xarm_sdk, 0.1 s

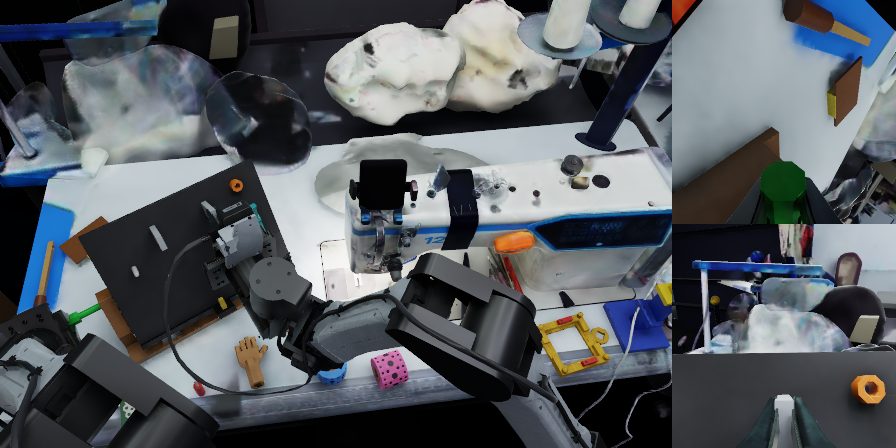R 389 222 185, 90 43 11, 43 -90 0, 8. L 296 458 86, 72 5 -70, 65 32 69, 17. Camera -95 109 820, 58 -7 -81, -13 -99 0
right.set_servo_cartesian([388.8, 221.8, 185.5, 1.8, -83.8, -156.5])
right.set_gripper_position(70)
left.set_servo_cartesian([296.2, 458.1, 85.7, 135.2, 11.1, 105.3])
left.set_gripper_position(144)

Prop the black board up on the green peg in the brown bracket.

right.set_servo_cartesian([386.5, 217.1, 206.5, -14.8, -78.5, -140.0])
right.set_gripper_position(36)
left.set_servo_cartesian([297.9, 452.4, 86.4, 135.2, 11.1, 105.5])
left.set_gripper_position(0)
